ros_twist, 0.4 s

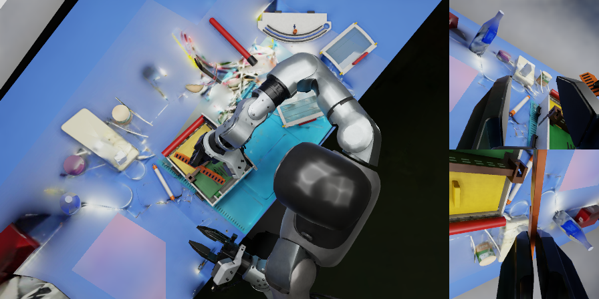R 281 55 150, 34 49 -80, -12 87 48, 4. L 179 191 138, 100 5 6, 1 -87 49, 37. Camera 130 154 1206, 10 -15 -98, -84 -55 0

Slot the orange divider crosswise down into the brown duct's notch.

right_twist: {linear: {x: -0.003, y: -0.048, z: -0.027}, angular: {x: -0.28, y: 0.13, z: -0.16}}
right_gripper: {position: 0.000}
left_twist: {linear: {x: 0.000, y: 0.000, z: 0.000}, angular: {x: 0.00, y: 0.00, z: 0.00}}
left_gripper: {position: 0.038}
